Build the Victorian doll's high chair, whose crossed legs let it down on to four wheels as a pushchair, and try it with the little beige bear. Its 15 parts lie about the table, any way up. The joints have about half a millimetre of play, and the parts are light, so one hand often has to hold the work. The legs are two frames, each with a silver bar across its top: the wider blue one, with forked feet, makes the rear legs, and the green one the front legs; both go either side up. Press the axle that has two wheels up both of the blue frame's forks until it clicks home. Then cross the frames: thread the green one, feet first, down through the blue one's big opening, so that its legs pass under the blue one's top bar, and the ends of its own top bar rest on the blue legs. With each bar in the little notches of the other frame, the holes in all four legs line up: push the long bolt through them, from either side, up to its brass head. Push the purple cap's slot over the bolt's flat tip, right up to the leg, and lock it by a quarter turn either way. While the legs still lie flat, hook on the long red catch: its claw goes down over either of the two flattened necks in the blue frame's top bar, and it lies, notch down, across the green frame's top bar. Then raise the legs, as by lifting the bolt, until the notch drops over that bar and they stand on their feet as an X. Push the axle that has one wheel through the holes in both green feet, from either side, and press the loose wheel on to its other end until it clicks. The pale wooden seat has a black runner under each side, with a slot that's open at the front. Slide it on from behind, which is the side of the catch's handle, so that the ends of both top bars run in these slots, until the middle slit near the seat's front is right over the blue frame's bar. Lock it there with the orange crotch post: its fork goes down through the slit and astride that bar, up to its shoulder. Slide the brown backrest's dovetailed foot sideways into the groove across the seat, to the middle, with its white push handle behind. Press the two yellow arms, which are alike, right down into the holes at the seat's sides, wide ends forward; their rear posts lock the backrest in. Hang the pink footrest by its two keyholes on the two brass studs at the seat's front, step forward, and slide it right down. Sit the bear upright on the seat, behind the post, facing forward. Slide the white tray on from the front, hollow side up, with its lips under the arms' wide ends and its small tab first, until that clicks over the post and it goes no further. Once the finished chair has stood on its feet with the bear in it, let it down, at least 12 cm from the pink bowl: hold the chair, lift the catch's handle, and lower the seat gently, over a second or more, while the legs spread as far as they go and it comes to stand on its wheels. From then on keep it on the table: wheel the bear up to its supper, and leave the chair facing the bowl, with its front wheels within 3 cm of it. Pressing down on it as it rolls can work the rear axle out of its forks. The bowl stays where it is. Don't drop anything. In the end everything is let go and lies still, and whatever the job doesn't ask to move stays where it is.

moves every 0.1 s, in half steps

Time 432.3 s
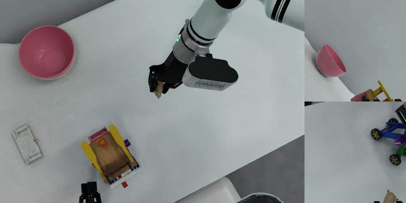C576 R501701306463588471408462502024e577616303 L465694253490505599558419510023e489642152

R468448466478508511490 L495490497494504526500
R468452466478510511490 L495490497494504526500
R465450462476508512490 L496490498494504526500e489484478
R467454463478506511490 L496490495494504524500e485484477
